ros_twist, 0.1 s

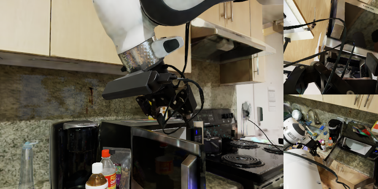R 458 88 336, -22 -54 -81, 96 -25 -9, 72. Camera 316 530 390, 47 -88 5, -88 -47 -1

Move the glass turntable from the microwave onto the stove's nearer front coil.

twist: {linear: {x: -0.004, y: -0.216, z: 0.007}, angular: {x: -0.17, y: 0.47, z: 0.89}}
gripper: {position: 0.072}
